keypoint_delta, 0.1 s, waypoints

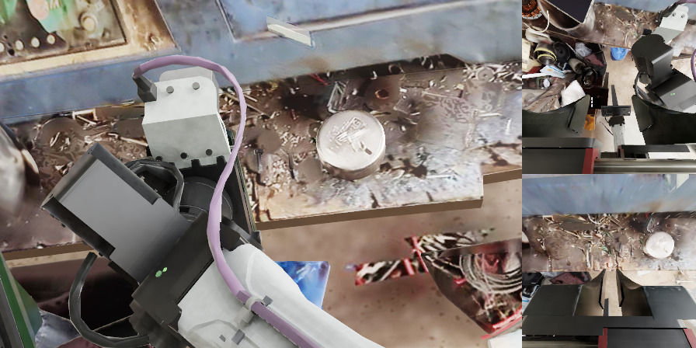R -155 645 232, -3 68 74, 100 -2 6, 20. L -258 407 73, -11 87 49, 98 0 22, 87. Camera 714, -17 92 36, 98 18 0

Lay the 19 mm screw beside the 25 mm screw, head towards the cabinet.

R498497501495500499504500500 L500500500500500500500500500
